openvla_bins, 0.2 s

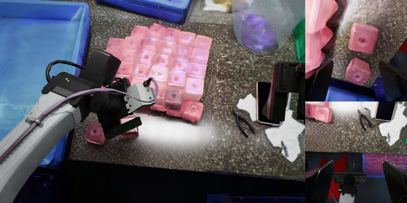R 276 17 432, 2 -9 100, 100 5 -2, 87. L -100 44 622, 36 22 91, 30 90 -33, 83. Camera 705, 0 -39 -92

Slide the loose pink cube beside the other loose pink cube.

128 128 128 128 128 128 255 132 129 132 127 130 135 240
